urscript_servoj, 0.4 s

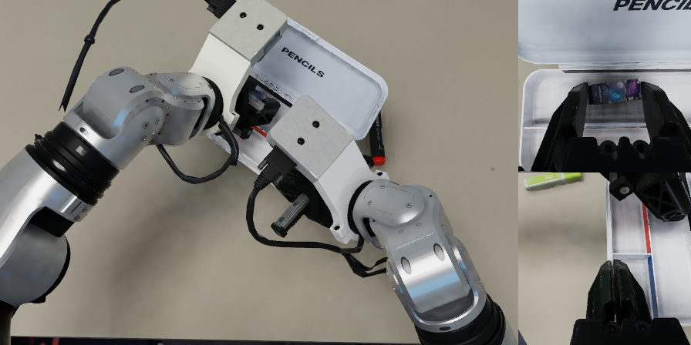R joints -44 -37 9 -24 28 78 38, 325 -62 129, 45 65 -61, 82 -58 -2, 2. L joints -91 19 -52 46 -76 59 8, 423 -33 124, 55 -40 -74, -58 -81 0, 44. Camera 97 -57 670, 39 3 -92, 7 -100 0
servoj([-0.7628, -0.6507, 0.1506, -0.4142, 0.4859, 1.3691, 0.6699]) # right
rq_move(250) # right
servoj([-1.5869, 0.3263, -0.9141, 0.8021, -1.3277, 1.0210, 0.1310]) # left
rq_move(120) # left

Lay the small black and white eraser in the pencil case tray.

rq_move(255) # right
servoj([-1.5986, 0.3207, -0.9240, 0.8249, -1.3167, 1.0216, 0.1000]) # left
rq_move(79) # left
